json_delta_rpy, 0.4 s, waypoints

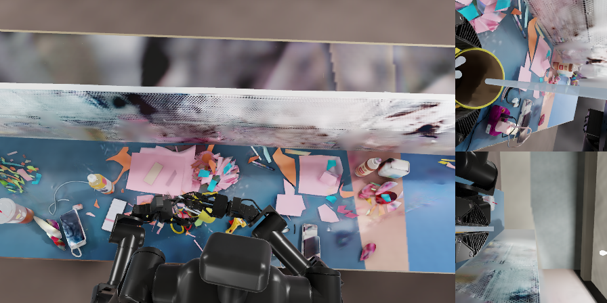R 272 191 390, 12 99 10, 99 -12 0, 6. L 265 168 190, 21 -90 -38, -95 -28 14, 73. Camera 73 27 1489, 34 2 -94, 9 -100 1

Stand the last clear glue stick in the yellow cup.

{"right": {"position": {"x": -3.5, "y": -24.2, "z": -100.6}, "rotation": {"roll": -0.5, "pitch": 0.5, "yaw": 0.0}, "grip": 0.00}, "left": {"position": {"x": -0.1, "y": 0.3, "z": 0.1}, "rotation": {"roll": -0.1, "pitch": -0.2, "yaw": 0.0}, "grip": 0.67}}
